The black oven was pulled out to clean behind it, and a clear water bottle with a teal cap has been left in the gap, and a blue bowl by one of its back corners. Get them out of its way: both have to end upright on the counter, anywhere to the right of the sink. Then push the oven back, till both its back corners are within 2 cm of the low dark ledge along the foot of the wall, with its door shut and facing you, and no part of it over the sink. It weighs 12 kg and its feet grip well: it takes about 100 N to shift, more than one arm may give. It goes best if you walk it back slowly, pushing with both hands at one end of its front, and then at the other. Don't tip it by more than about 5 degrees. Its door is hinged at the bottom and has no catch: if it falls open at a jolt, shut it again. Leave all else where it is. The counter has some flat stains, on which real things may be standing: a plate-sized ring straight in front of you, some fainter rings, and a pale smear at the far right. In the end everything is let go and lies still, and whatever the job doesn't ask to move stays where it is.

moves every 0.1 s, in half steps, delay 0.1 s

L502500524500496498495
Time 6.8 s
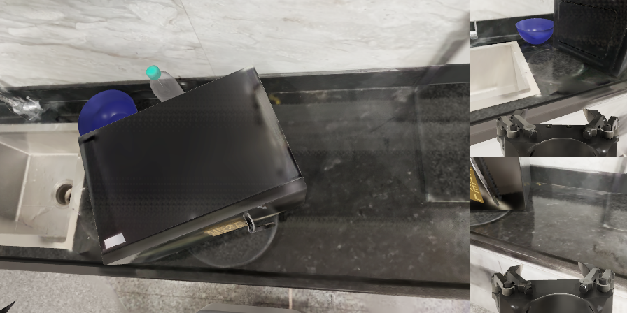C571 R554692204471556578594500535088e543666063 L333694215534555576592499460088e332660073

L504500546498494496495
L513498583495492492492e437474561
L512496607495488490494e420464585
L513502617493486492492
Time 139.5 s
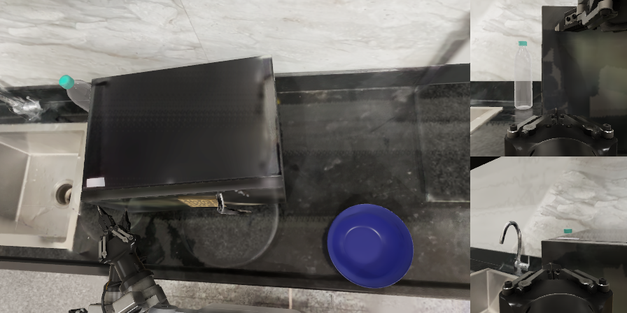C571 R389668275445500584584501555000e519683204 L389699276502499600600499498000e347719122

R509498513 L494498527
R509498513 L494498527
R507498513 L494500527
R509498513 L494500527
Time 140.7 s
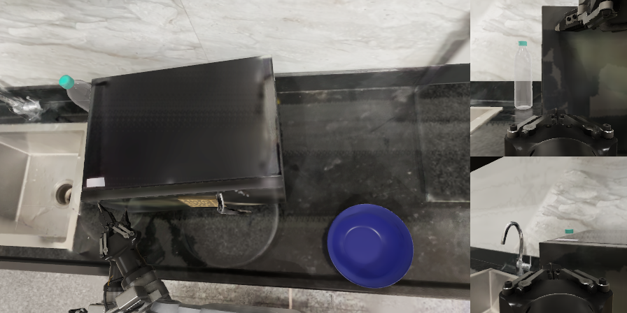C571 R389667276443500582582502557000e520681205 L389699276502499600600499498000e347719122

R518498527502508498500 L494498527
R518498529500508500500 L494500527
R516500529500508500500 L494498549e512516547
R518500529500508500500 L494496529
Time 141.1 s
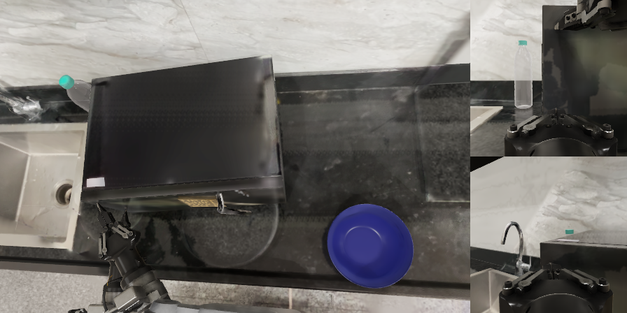C571 R389667278444500583583501556000e520680205 L388700276502499600600499498000e347719122

R514500523 L498496524e506508524
R514500523 L497498516
R512500521 L496498520e506506520
R512500523 L497498512
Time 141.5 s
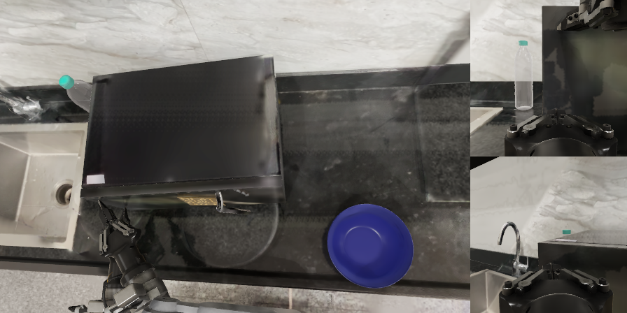C571 R389667278445500583583502555000e519680205 L388700277502499600600499498000e348719124

R512500521502506500500 L495498518e505506518
R512500523502506500500 L497498510
R514500523500506500500e500488506 L497498514e505506514
R514500523500506498500e500486506 L497498510
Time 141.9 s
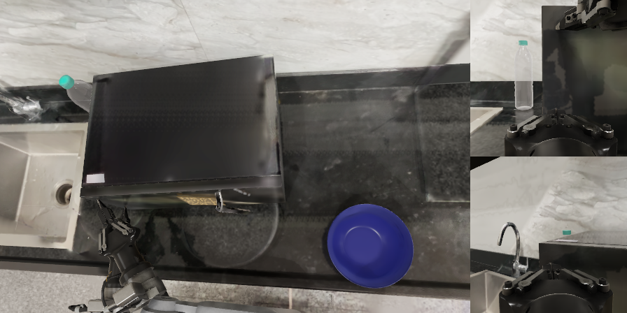C571 R388667279445500584584502555000e518680206 L388700278502499600600499498000e347719124

R514500519502506498500 L497498512e505504512
R515502515 L499498508
R513502511 L497496512e505504512
R513502507 L498498506
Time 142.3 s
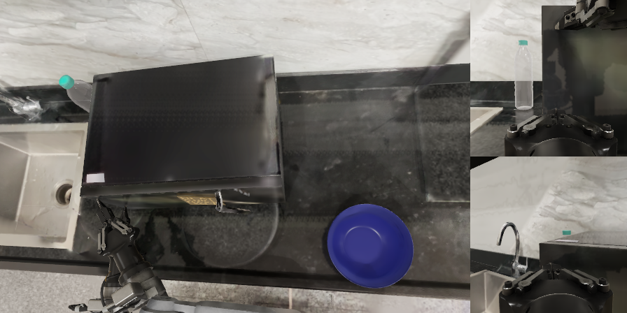C571 R388667279446499584584501554000e518679206 L388700278502499600600500498000e348719124

R510502503500502500500 L497496512e505504510
R508502501 L499496508
R506504500 L498498506
R504502500 L498498506
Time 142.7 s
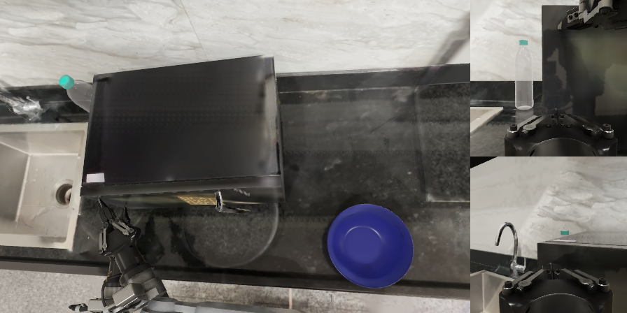C571 R389667279446499584584501554000e518679206 L388700279501499600600499499000e348720124

R504502500 L498498506
R504502502 L498498506
R504502504 L498498506
R504502504 L498498506
R504502504 L498498506
L498498506
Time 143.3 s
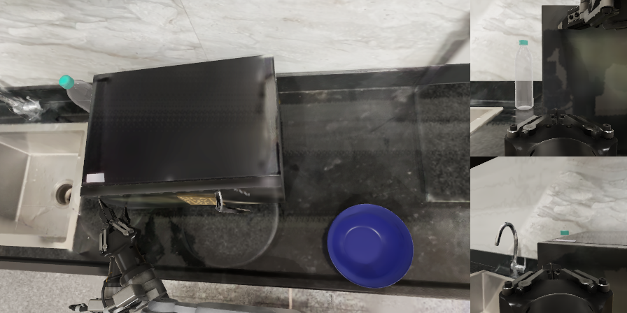C571 R389667279447499585585501553000e519679206 L388700279501499600600499499000e348720124

L498498506
L498498506
L498498506
L498498506
L498498506
L498498506
L499498510
L499498512
L499498516
L499498518500502500500
L498496522
L498496526
L498496526
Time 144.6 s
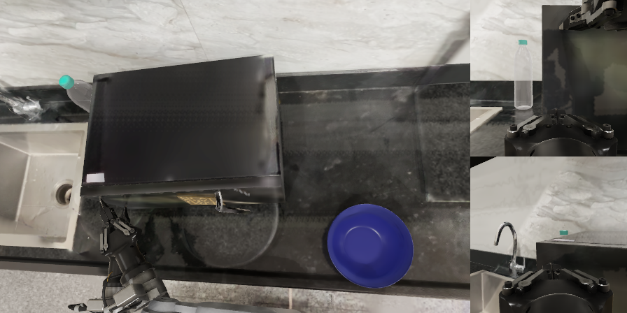C571 R390667279447499585585501553000e519679206 L388700279502499600600499498000e347719124

L498496526
L498498524
L498498524
L498498524
L500500500
L500500500
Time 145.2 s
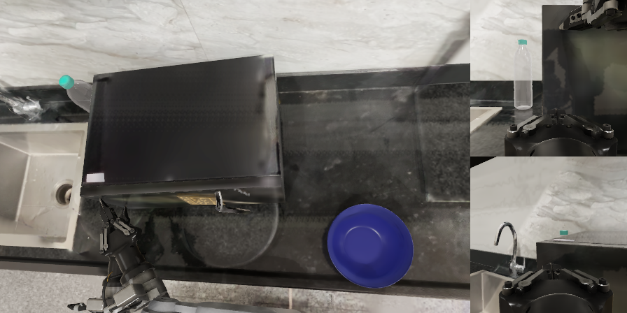C571 R390667279447499585585501553000e519679206 L388700279502500600600499498000e347719124

L501500490
L501500490
L501500492e498498494
L500496502500502500500
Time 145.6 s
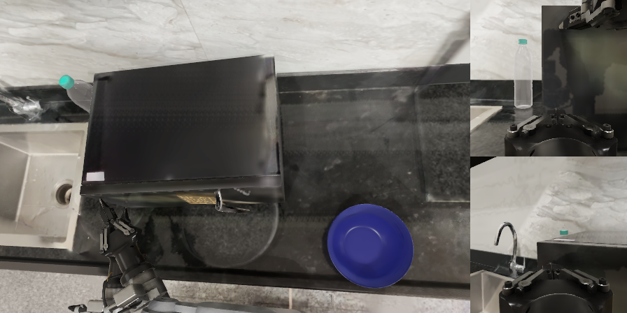C571 R390667279447499585585501553000e519679206 L388700278502499600600499498000e347719123

L501498508498506502500
L497498510
L493496509
L496498506
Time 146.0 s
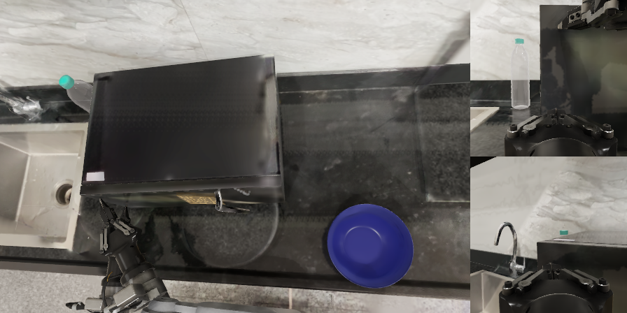C571 R390667279447499585585501553000e519679206 L388700279505500600600500495000e346718124

L496498506
L496500506
L497500508
L497500510
L495500514
L495500516
L496500520
L494500523
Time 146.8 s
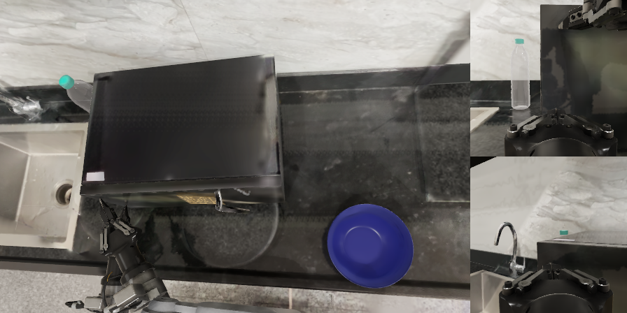C571 R390667279447499585585501553000e519679206 L389700278505500600600499495000e346718125

L500500500
L500500500
L500500496
L500500494
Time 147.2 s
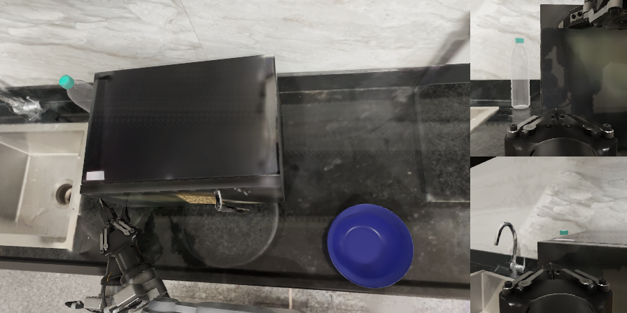C571 R390667279447499585585501553000e519679206 L388700279505500600600500495000e346718124

L502500494
L502496498
L500496500
L500496504
L500496506
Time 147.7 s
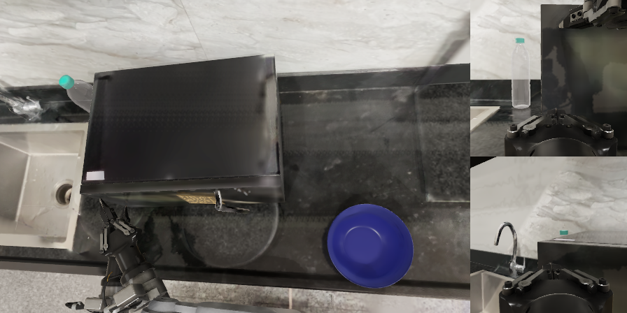C571 R390667279447499585585501553000e519679206 L388700279505500600600500495000e346718124

L499498508
L498500506
L500502506
L501502508
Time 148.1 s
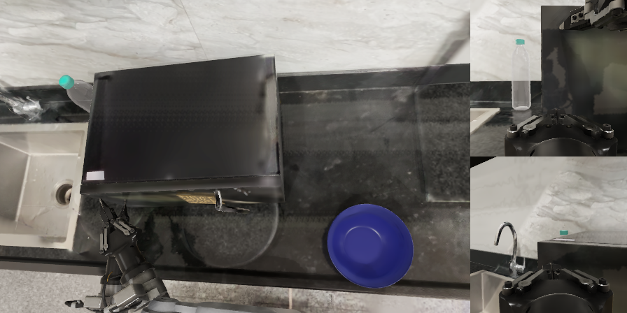C571 R390667279447499585585501553000e519679206 L388699280505500600600500495000e346718125

L499502510
L499502512
L499502516
L497502518
L498502522
L498502524
L498502526
L498502526
L500500500
L500500500
hold
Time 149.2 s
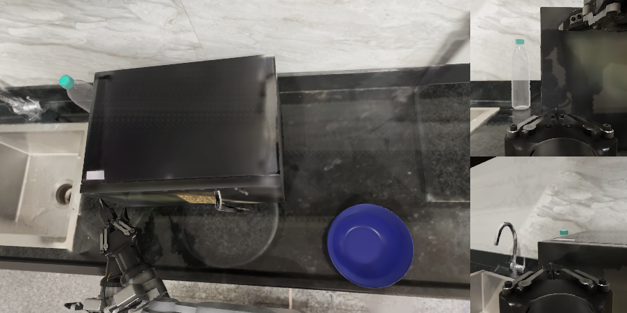C571 R390667279447499585585501553000e519679206 L388699279505500600600500495000e345718124

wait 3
L500502502
L498502506502500498500
L499502508
L499502510
L501500508
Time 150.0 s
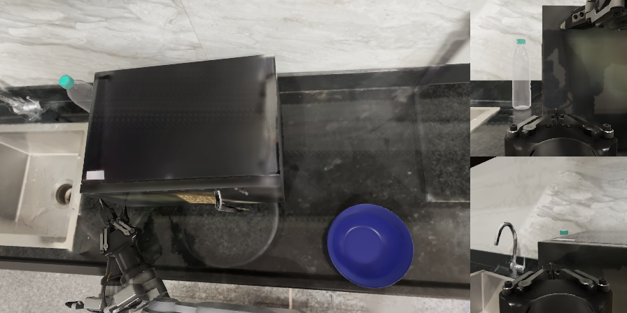C571 R390667279447499585585501553000e519679206 L388700280505499600600499495000e346718124

L501500508
L501500508
L501500508
L499500510
L499500514
L499500516
L499500518
L498500522
L498500526
L498500528
L498500530
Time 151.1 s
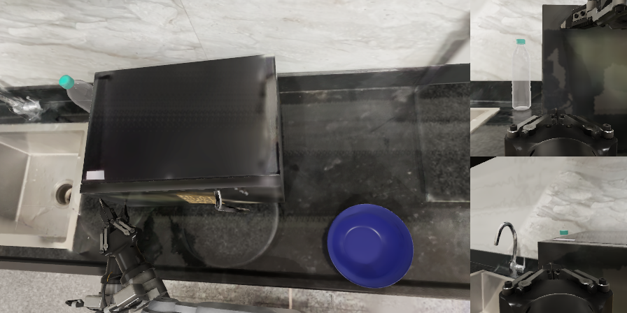C571 R390667279447499585585501553000e519679206 L388700279505499600600499495000e346719125

L500500500
L500500500
L501502508
hold
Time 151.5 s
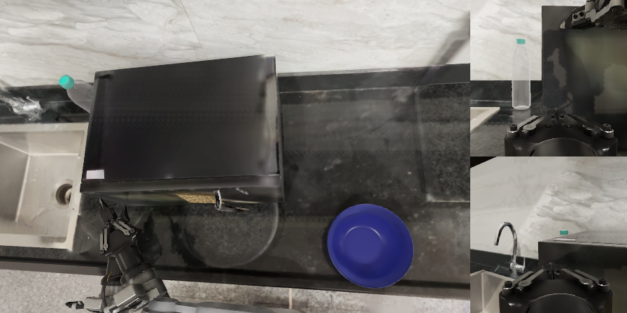C571 R390667279447499585585501553000e519679206 L388700280505499600600499495000e346718124

L502502496
L500496502
L500494506500502502500
L501494508
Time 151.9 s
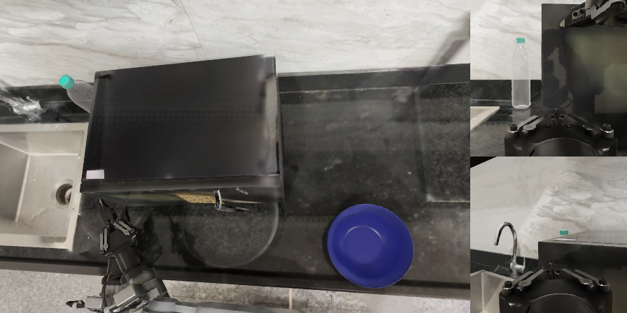C571 R390667279447499585585501553000e519679206 L388700280505500600600499495000e346718125

L499496508
L497500508
L499500508
L499500510
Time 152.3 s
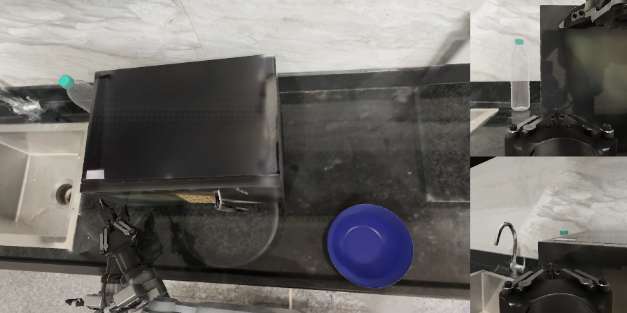C571 R390667279447499585585501553000e519679206 L388700281506499600600500494000e345718126

L497500512
L497500514
L497500516
L496500520
L496500524
L496500526
L496500528
L500500500
L500500500
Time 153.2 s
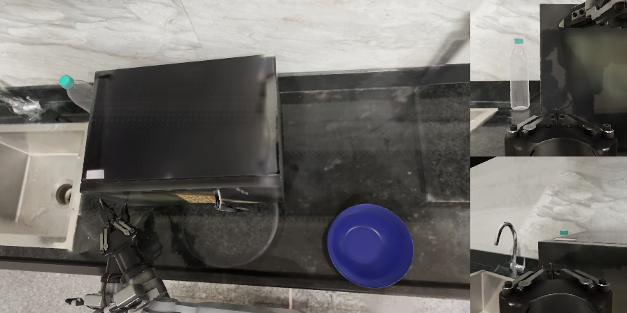C571 R390667279447499585585501553000e519679206 L388700280506500600600500494000e345718125

L502500496
L502498496
L502500496
hold
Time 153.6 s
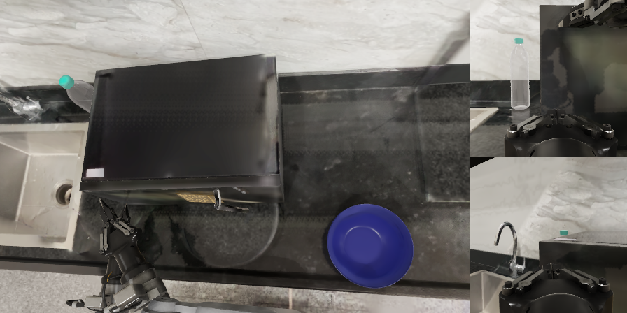C571 R390667279447499585585501553000e519679206 L388700280506500600600500494000e345718125

L498496504
L497494508
L497494510
L497498510
L497500508
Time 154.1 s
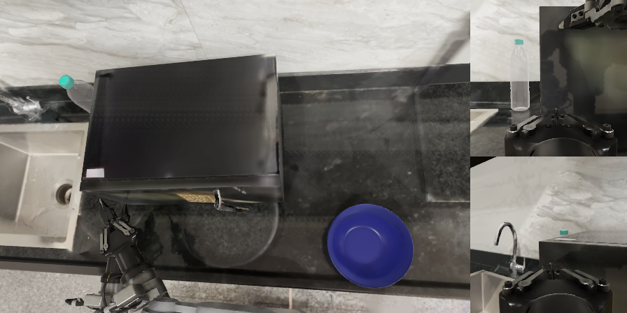C571 R390667279447499585585501553000e519679206 L388700281506499600600500494000e345718126

L497500508
L497500508
L497500510
L497500512
L497500516
L496500520
L496500522
L496500526
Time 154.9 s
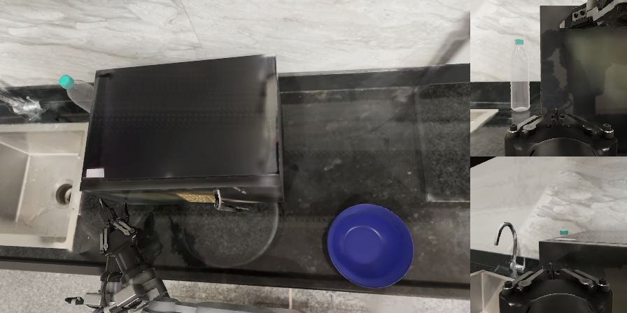C571 R390667279447499585585501553000e519679206 L388700281506499600600500494000e345718126

L496500528
L500500500
L500500500
L502502494
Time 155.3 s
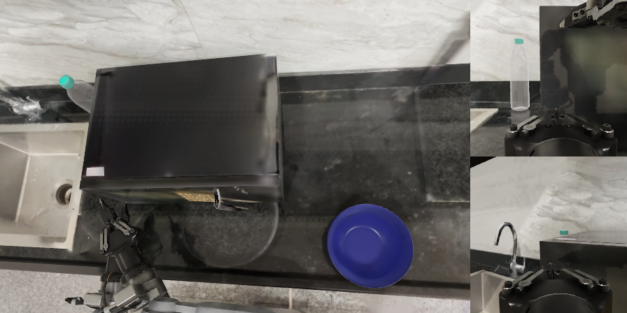C571 R390667279447499585585501553000e519679206 L388700281506500600600500494000e345718126

L500500494
L502500496
hold
hold
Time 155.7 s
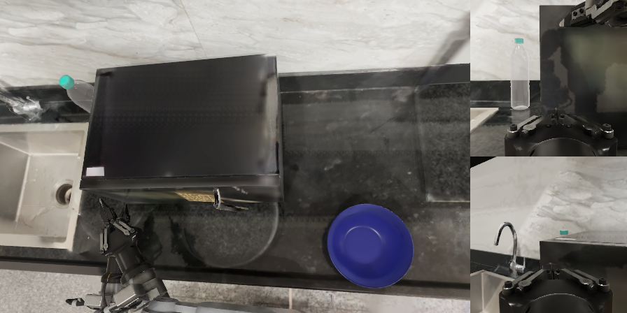C571 R390667279447499585585501553000e519679206 L388700281506500600600500494000e345718126

L498496504500502500500
L497494510
L495494512
L495498510
L495500508
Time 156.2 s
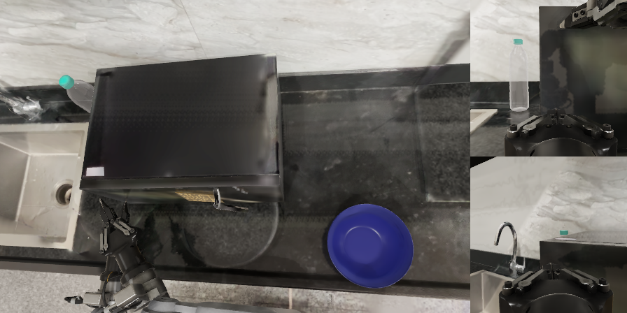C571 R390667279447499585585501553000e519679206 L388699282507499600600500493000e345718127

L497500508
L497500508
L497500510
L495500514
L495500516
L496500520
L496500522
L496500522
L496500522
L496500522
L496500522
L496500522
L496500522
L496500522
L496500522
L496500522
L496500522
L496500522
L496500522
L496500522
R493502509 L496500522
R487504515 L496500522
R483502515 L496500522
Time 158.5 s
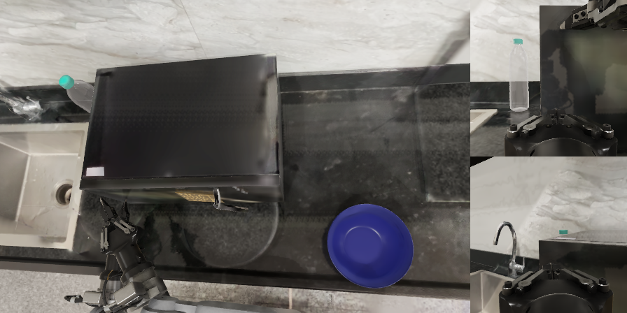C571 R389668281447500585585501553000e518679206 L388700282507500600600500493000e345718127

R491498509 L496500522
R498496506 L496500522
R502496506 L496500522
R505496508 L496500522
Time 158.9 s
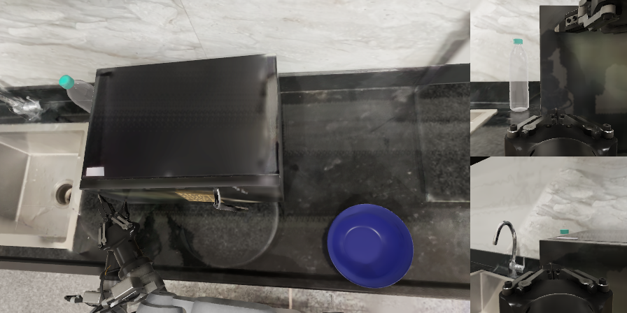C571 R388668282447500585585501553000e517679207 L388700282507500600600500493000e345718127

R505496508 L496500522
R505494508 L496500522
R505494510 L496500522
R509494511 L496500522
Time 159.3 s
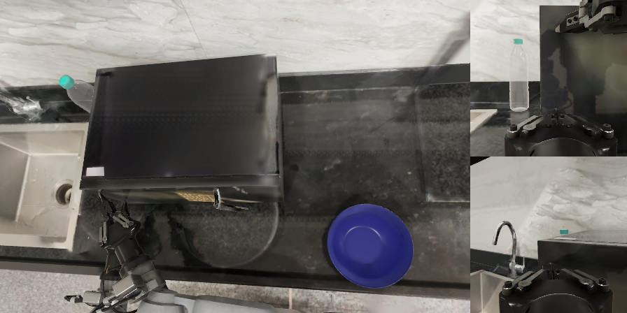C571 R388668283446500584584501554000e517679207 L388700282507500600600500493000e345718127

R511494513 L496500522
R513494515 L496500522
R514494519 L496500522
R516494521e508484503 L496500522
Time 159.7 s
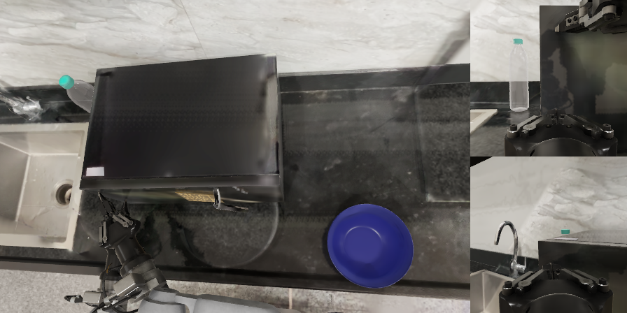C571 R388668283445500583583501555000e518678207 L388700282507500600600500493000e345718127

R516494521e506484506 L496500522
R516494523 L494500527e502504524
R516494523500506500500 L493500543e507508538
R516496525500506500500 L496498524
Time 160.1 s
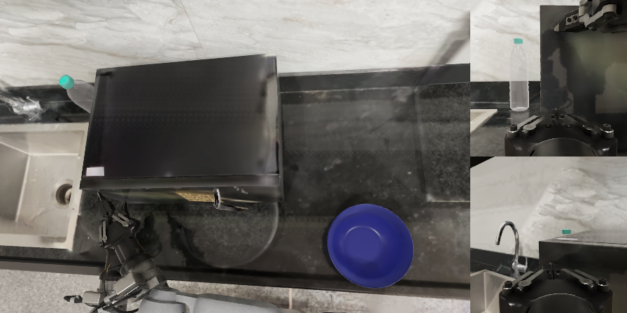C571 R388667284445500584584501555000e518677207 L388700284506500600600500494000e345718127

R509498515 L499500510e501502508
R509496517 L495498518e501502514
R509498517 L497500512
R509498517502506500500 L495500518e501502514
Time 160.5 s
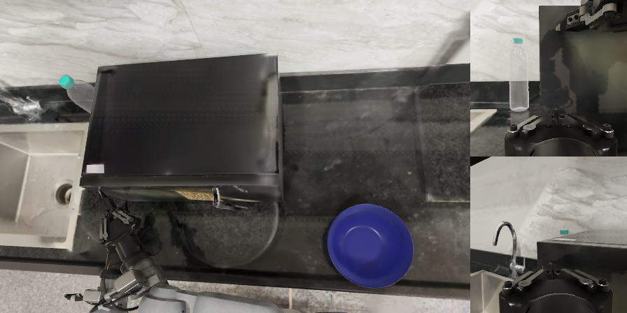C571 R388667284445500583583501555000e518677208 L388700284507500600600500493000e345718128

R510496519502506500500 L497500510
R512498519500506500500 L495500516e501502514
R512498521500506500500 L497500510
R512498521500506500500 L497500514e501502510
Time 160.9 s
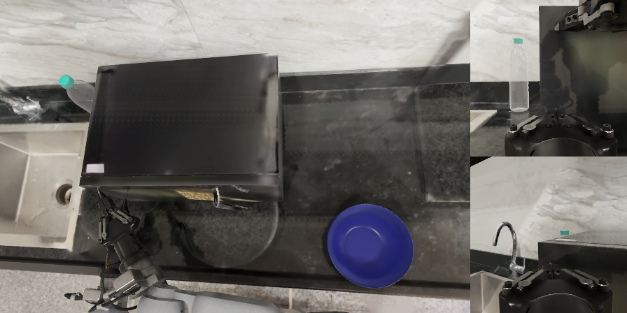C571 R387667284445500584584501555000e517677208 L388700284507500600600500493000e345718128

R514498523500506500500 L497500510
R514498523502508500500 L495500514e501502512
R514498519502506500500e498488506 L497500510
R500500500500500500500 L497502510
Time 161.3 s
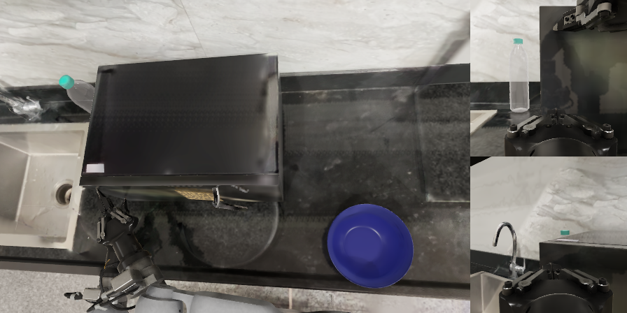C571 R387667285446500584584502554000e517676208 L388699284507499600600500493000e345718129

R500500500 L499500508
L497502512
L497502508
L497502512e501502508
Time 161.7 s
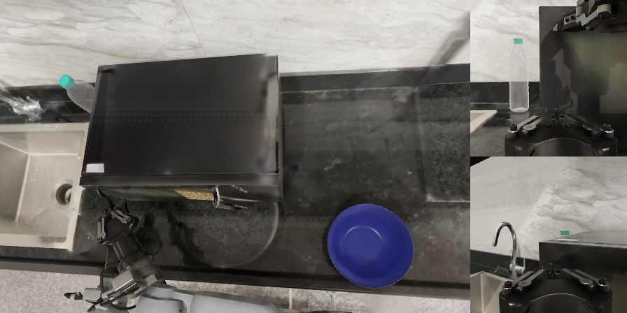C571 R387667285446500584584502554000e517675208 L388700284507500600600500493000e345718129

L497500508
L497500512500502498500e499500510
L497500514
L499500518e497500514
L495500516500502500500
